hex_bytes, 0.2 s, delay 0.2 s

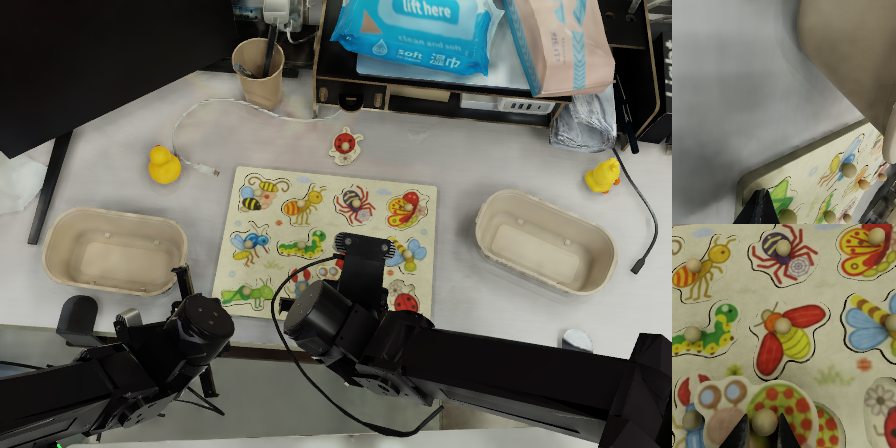R 28 797 262, -6 74 67, 98 16 -8, 11. L -143 831 242, 16 76 63, -15 -61 78, 0. Camera 850, 2 91 40, 100 -2 0

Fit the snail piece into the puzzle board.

7C281582A8047F5808FFF80B7ED7F5816812808FFF
